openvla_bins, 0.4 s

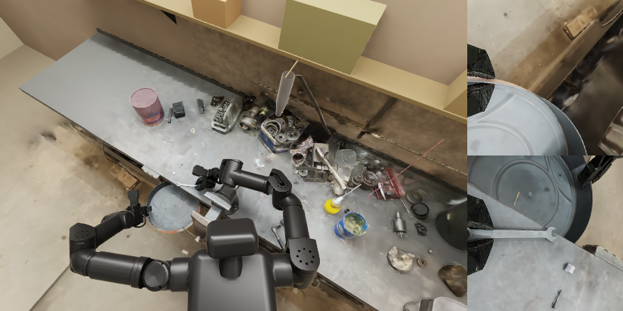R -213 174 1374, -61 31 73, 13 -87 48, 12. L -514 316 1416, -9 7 99, 98 -20 10, 4. Camera 1302, -1 -49 -87

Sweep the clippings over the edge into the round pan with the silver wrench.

130 122 131 130 134 139 0 128 128 128 128 128 128 0
